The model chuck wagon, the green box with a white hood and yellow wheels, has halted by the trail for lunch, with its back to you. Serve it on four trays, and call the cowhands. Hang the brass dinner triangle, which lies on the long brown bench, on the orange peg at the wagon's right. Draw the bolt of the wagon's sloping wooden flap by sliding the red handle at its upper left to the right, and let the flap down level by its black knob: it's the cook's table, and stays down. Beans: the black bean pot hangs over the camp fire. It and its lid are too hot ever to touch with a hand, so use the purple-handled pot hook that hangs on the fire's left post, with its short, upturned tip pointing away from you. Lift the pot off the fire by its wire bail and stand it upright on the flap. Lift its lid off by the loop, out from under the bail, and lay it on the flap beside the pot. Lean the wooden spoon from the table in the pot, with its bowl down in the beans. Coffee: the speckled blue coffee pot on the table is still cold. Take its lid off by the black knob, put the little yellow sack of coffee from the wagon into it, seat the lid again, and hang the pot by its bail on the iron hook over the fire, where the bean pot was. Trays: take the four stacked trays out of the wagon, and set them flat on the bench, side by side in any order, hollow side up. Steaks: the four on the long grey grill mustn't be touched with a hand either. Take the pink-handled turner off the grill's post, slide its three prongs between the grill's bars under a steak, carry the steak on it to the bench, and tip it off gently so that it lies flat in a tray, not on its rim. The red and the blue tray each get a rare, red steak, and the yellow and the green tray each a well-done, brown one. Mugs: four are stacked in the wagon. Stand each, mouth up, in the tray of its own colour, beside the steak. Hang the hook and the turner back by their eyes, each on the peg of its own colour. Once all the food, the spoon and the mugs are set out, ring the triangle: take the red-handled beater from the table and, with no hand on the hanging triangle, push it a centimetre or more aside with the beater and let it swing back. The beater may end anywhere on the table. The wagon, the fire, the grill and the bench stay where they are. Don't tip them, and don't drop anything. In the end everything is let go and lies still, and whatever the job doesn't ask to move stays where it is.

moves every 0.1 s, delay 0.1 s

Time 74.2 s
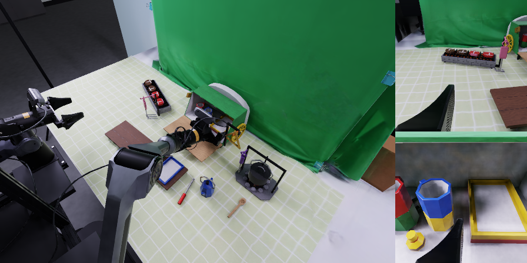C548 R518656400566540563569500428084 L383631403571520567568503427100

R502501501
hold
hold
hold
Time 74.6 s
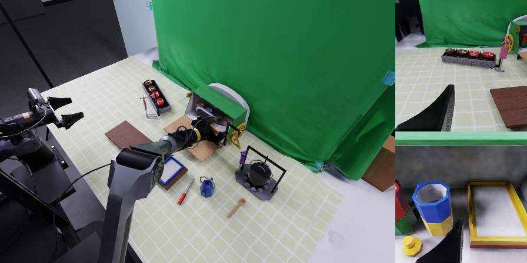C548 R519656400566540563569500428084 L383631403571520567568503427100

R500501500500501500491
R500501500500501500491
R500500500500501500495
hold
hold
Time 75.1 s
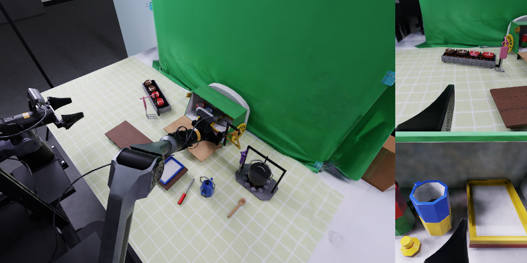C548 R520657400567541562568500427075 L383631403571520567568503427100

hold
R499499500500500500486
R500499500500500500486
R500499500500500500492
